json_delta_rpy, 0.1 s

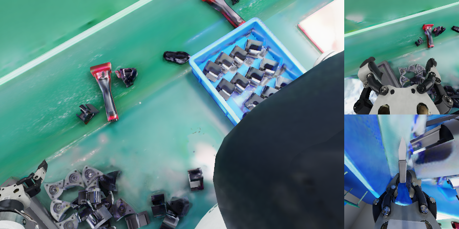R 153 -485 22, -23 0 -97, 97 2 -23, 17. L 459 336 251, 78 -25 -58, -29 -96 2, 120. Camera 172 79 992, 24 -17 -95, -57 -82 0

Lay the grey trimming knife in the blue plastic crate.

{"right": {"grip": 0.00}}
